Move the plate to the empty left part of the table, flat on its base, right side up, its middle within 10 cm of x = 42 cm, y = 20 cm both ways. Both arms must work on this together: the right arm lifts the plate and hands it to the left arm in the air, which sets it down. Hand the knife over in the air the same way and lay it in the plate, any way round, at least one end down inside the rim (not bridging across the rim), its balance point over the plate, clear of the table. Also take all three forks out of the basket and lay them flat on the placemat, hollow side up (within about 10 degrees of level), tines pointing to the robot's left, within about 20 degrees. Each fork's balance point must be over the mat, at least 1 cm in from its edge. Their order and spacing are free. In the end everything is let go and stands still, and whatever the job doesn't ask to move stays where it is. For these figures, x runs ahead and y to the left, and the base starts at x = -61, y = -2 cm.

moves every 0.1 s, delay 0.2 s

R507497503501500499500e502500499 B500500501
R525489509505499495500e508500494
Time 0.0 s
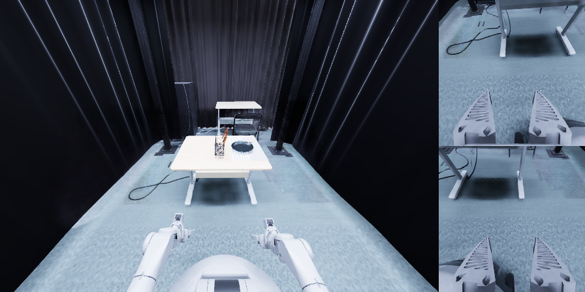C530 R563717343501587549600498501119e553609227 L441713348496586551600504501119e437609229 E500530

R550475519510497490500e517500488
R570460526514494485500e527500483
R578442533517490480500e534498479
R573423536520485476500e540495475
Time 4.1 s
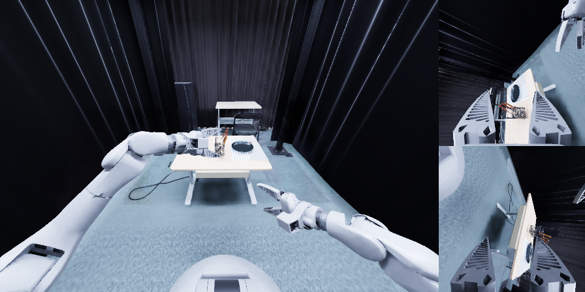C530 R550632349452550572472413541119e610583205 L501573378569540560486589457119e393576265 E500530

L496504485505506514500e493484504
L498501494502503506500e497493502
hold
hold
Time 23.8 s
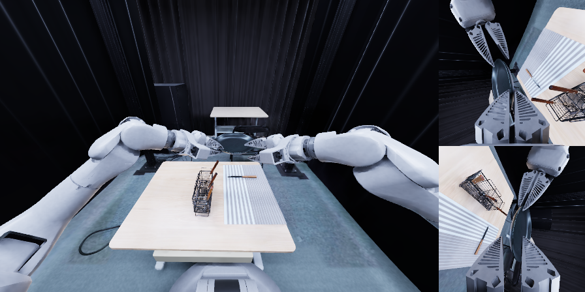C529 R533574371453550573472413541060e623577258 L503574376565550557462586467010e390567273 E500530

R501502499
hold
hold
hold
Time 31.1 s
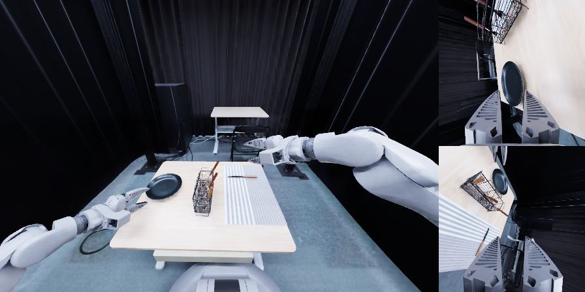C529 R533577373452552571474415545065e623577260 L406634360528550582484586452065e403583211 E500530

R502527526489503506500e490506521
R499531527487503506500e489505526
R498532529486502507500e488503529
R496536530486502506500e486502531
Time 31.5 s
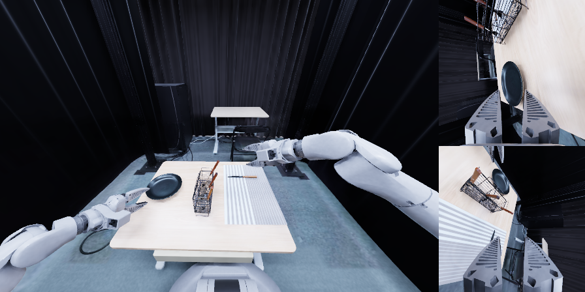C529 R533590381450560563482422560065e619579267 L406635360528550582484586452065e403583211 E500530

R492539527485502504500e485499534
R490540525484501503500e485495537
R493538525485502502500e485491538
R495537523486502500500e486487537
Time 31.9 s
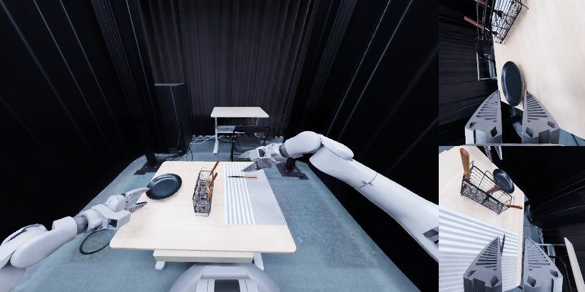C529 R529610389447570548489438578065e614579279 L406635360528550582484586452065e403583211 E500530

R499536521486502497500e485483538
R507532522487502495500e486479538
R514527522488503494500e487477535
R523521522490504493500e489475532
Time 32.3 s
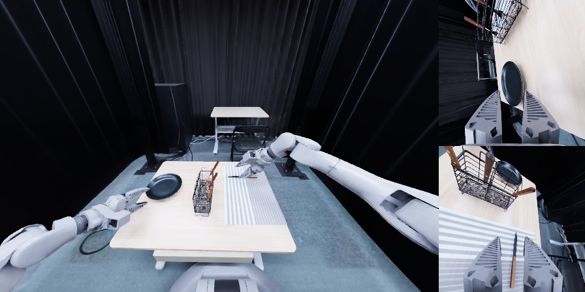C529 R528630395451581532489458590065e608574292 L405635360528550582484586452065e403583211 E500530

R529515522492505491500e490473528
R536509523494506490500e492473525
R540502523496506491500e493473522
R542498522497506492500e495474518
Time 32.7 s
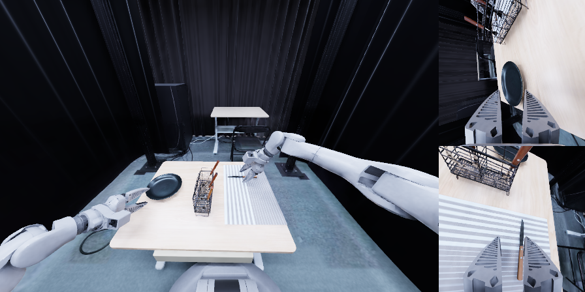C529 R540641401463590522491473596065e604565303 L405635360528550582484586452065e403583211 E500530

R539494520498506492500e495477515
R533490518499505493500e495480512
R525491513499504495500e496485509
R516493509500502497500e498490505
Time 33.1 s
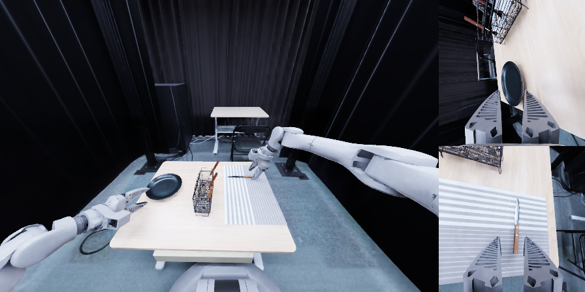C529 R555642408475595521496478597065e602557309 L405635360528550582484586452065e403583211 E500530

R506496504e499495502
R501498501
hold
hold
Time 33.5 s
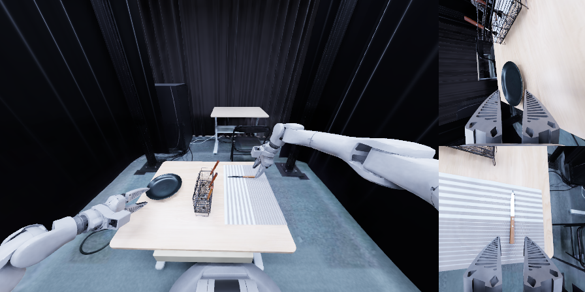C529 R559640410478595521498478598065e601554311 L405635360528550582484586452065e403583211 E500530

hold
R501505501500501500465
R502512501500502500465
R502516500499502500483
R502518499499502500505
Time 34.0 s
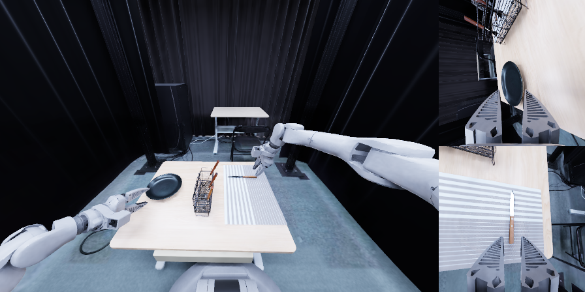C529 R560641411478595522498477597025e601555311 L405635360528550582484586452065e403583211 E500530

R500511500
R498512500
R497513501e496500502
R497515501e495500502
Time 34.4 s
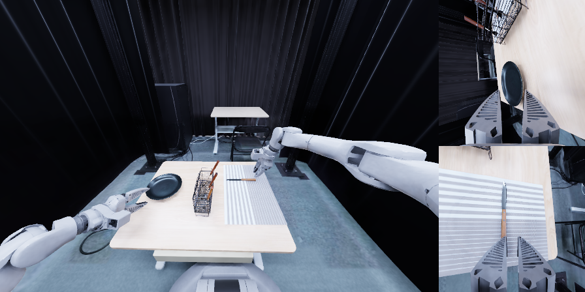C529 R560646411479595522500478597029e599556311 L405635360528550582484586452065e403583211 E500530

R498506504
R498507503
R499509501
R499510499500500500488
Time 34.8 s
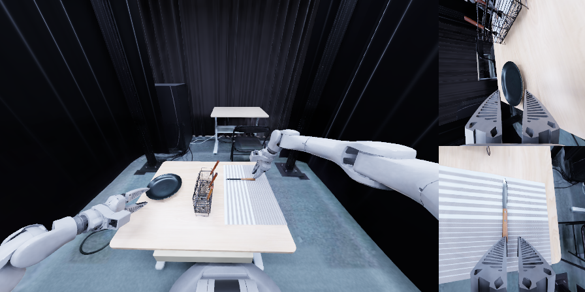C529 R559649412479595522500478597029e598557312 L405634360528550582484586452065e403583211 E500530

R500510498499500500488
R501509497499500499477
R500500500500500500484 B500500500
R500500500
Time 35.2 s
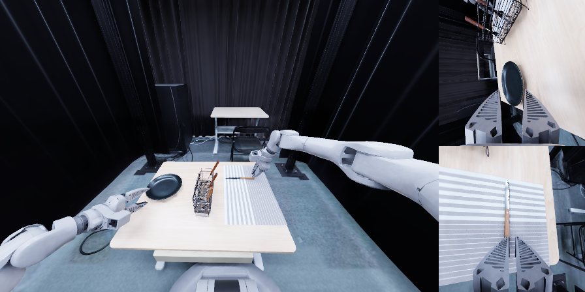C529 R558650413478595523500477597002e597557312 L405634361528550582484586453065e403583211 E500530

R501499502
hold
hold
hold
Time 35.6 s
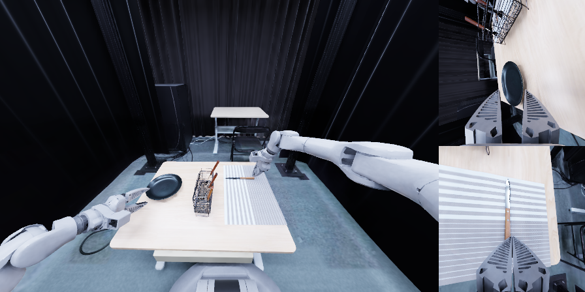C529 R559650413478595523500477597000e597557312 L405634361528550582484586453065e403583211 E500530

hold
R500494500
R500489500
R501489500
R500492499500501499540
R498496497499501499540
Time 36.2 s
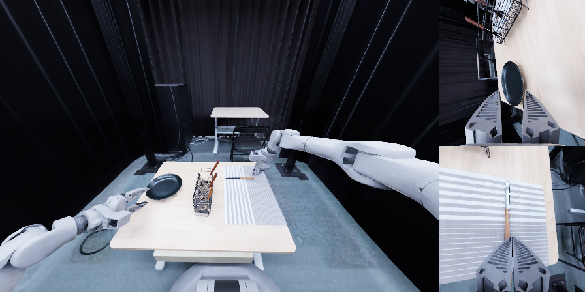C529 R558647413478595523500476597000e598556312 L405634361528550582484586453065e403583211 E500530

R497497496499500500527
R498498496
R498499496
R499499496
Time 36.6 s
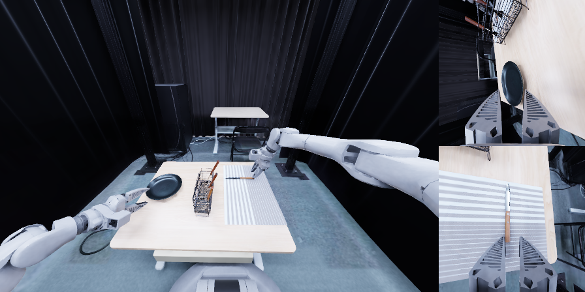C529 R557646412478595522500477597038e599555312 L405634361528550582484586453065e403583211 E500530

R499498497
R499498497e503493501
R499498498e502493502
R501497500
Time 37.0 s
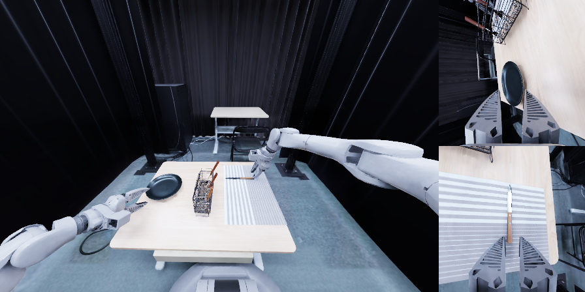C529 R556646410478595522500478597038e600555311 L405634361528550582484586453065e403583211 E500530

R500498499
R500500498
R500500498
R500500498499501499500
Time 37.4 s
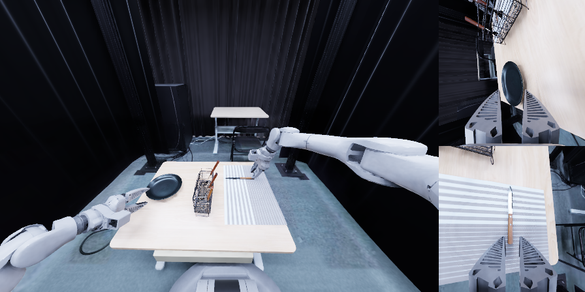C529 R555645410478595522500477597038e601554311 L405634361528550582484586453065e403583211 E500530

R500500497
R499500497
R499500496
R500500497
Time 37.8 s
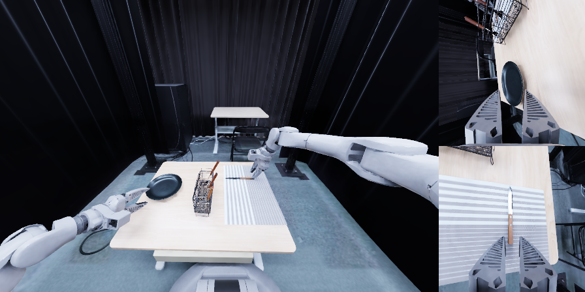C529 R555645409479595522500477597038e601553311 L405634361528550582484586453065e403583211 E500530

R500500497
R501501498
R502501499
R502501499
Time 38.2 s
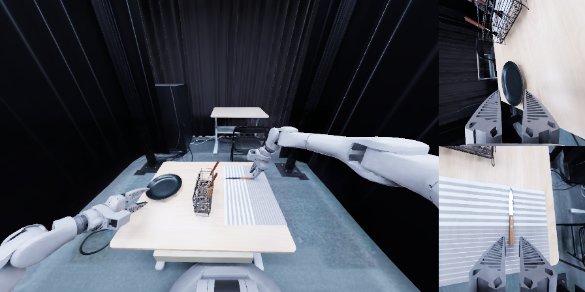C529 R554644409479595522500477597038e601553311 L405634361528550582484586453065e403583211 E500530

R501501499
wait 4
R502503500500500500492
R504505500500500500492
R501511501
R498515502
R496515502
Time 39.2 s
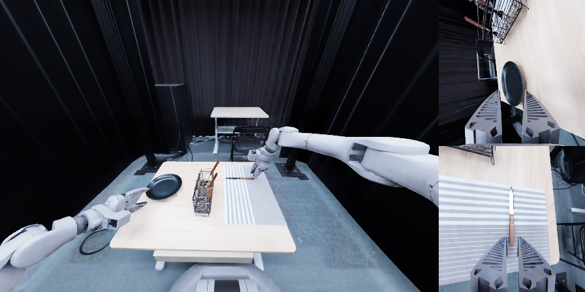C529 R556646409479595522501478597030e601554311 L405634361528550582484586453065e403583211 E500530

R497511502
R498510501
R498510502
R498509501500499500487
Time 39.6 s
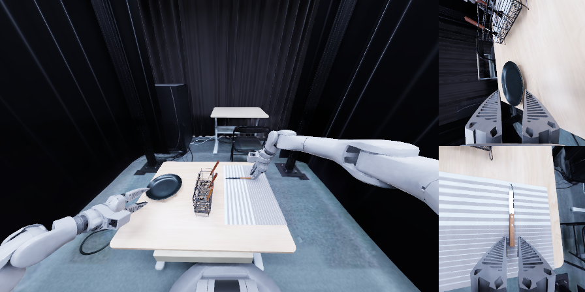C529 R555650409479595522501478598030e599555312 L405634361528550582484586453065e403583211 E500530

R498507501500499500487
R499505501500499500478
R500503501500500500485
R500502500500500500487
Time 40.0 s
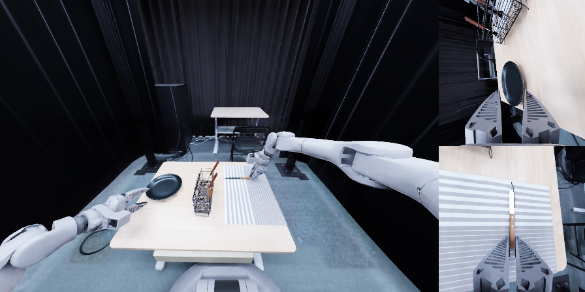C529 R554652410479595521500478598014e598556312 L405634361528550582484586453065e403583211 E500530

R500502500500500499487
R500503500500500499487
R500497500
R501492499
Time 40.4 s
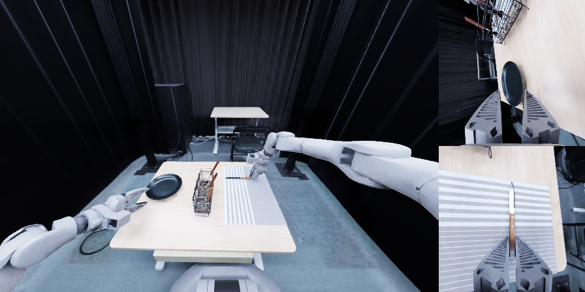C529 R554652410479595522501478598014e597556312 L405634361528550582484586453065e403583211 E500530

R501487500
R501485501
R500485502
R500486502
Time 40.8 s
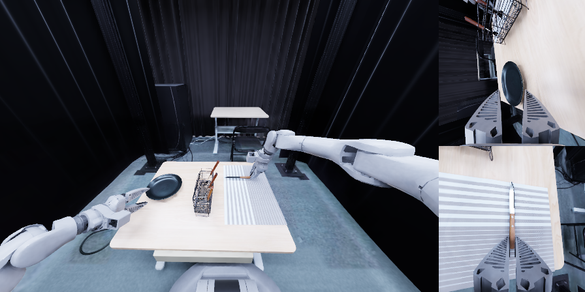C529 R554648409479596521500478598014e598555312 L405634361528550582484586453065e403583211 E500530

R500492502
R500496502
hold
hold
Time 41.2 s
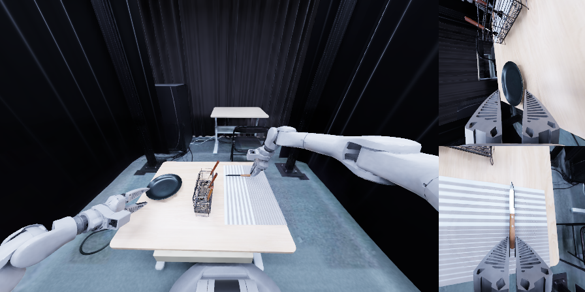C529 R554645410480596521500478598014e598553313 L405634361528550582484586453065e403583211 E500530

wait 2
R475488512505495500490e494496505
R414458533517484498490e477483518
R344421542530470497490e456467530
R383438526521478498490e467475521
R373430508523476498490e462469519
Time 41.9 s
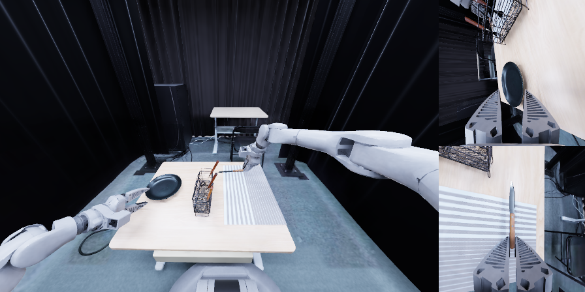C529 R524630420476590537481458589014e592547317 L406634361528550582484586453065e403583211 E500530

R358423495529472497490e457463518
R394442488520479499490e469473512
R443468488511489499490e482483505
R477488495505495499490e491493502
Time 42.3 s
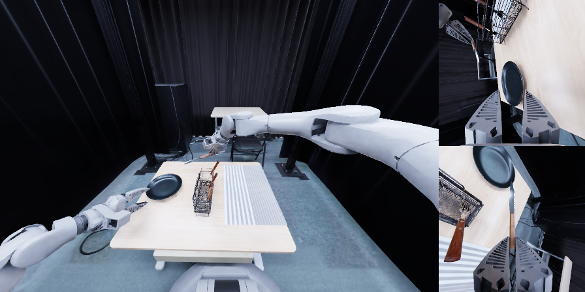C529 R476605419462576552455436562014e578537324 L405634360528550582484586452065e403583211 E500530

R486493496503497500490
hold
hold
hold
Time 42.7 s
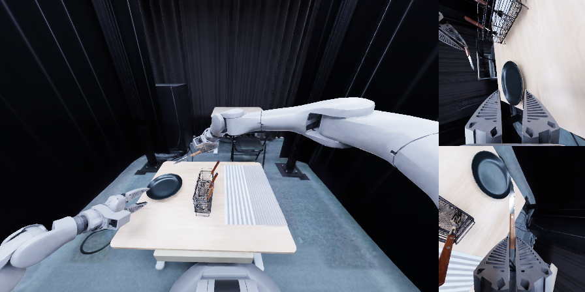C529 R471602417461574554453433558013e575534325 L405634361528550582484586452065e403583211 E500530

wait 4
L505496505501501499500e499501503
L520486520503502494500e496503513
L539471539506503487500e493505526
L551457553508503483500e490506537
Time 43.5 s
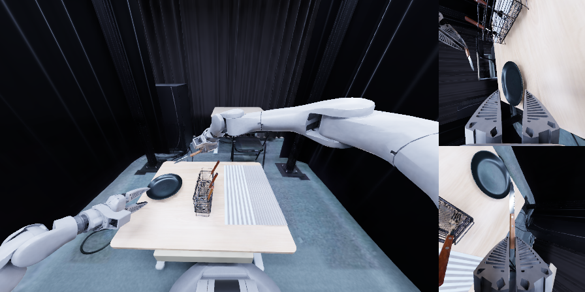C529 R471602418461574555453433557013e575534325 L409633363531548582486588454065e402584215 E500530

L559448561508504479500e488504547
L562444562506505477500e486501555
L560446560502505477500e486496559
L555452555499504478500e487491559
